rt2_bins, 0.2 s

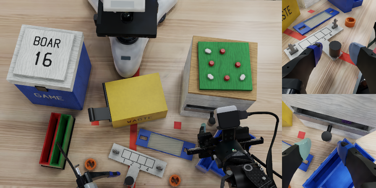R 265 -188 98, 69 14 -71, 19 -98 0, 42. L 129 23 46, 46 -86 -24, -88 -47 0, 42. Camera 58 -25 903, 33 1 -94, 4 -100 0

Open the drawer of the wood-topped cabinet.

0 128 128 128 128 128 129 148 128 128 128 128 128 128 148
